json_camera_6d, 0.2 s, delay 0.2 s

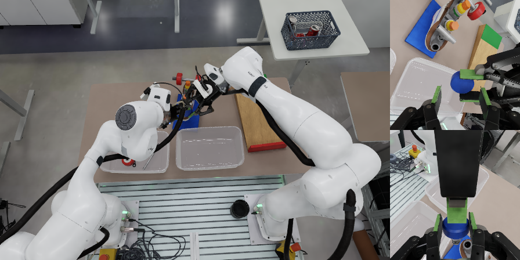R -32 -78 972, -72 57 38, -58 -80 10, 43. L -51 -71 950, 39 -11 91, 73 -56 -38, 61. Camera 1179, 1 -43 -90
{"right": {"position": [-0.032, -0.078, 0.972], "rotation": [-0.364, 0.148, -0.920, -0.585, -0.805, 0.102], "gripper": 0.043}, "left": {"position": [-0.051, -0.071, 0.950], "rotation": [-0.555, -0.820, 0.140, 0.733, -0.561, -0.384], "gripper": 0.061}}

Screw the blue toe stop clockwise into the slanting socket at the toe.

{"right": {"position": [-0.032, -0.078, 0.972], "rotation": [-0.364, 0.148, -0.919, -0.585, -0.805, 0.102], "gripper": 0.003}, "left": {"position": [-0.048, -0.071, 0.954], "rotation": [-0.574, -0.808, 0.134, 0.723, -0.577, -0.380], "gripper": 0.062}}
